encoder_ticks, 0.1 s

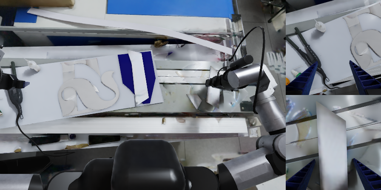R joints -75 -90 64 -88 -96 78 -60, 420 -428 13, 22 -4 -98, -20 -98 0, 89. L joints -82 110 -56 -83 110 87 97, 385 473 176, 37 -7 -93, -18 -98 0, 79. Camera 147 5 860, 26 -5 -96, -1 -100 5
1191,1019,2776,1051,958,2932,1367,89,1112,3296,1408,1100,3303,3041,3147,79

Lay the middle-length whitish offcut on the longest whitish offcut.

1191,1020,2776,1053,957,2933,1365,89,1112,3296,1408,1100,3303,3041,3147,79
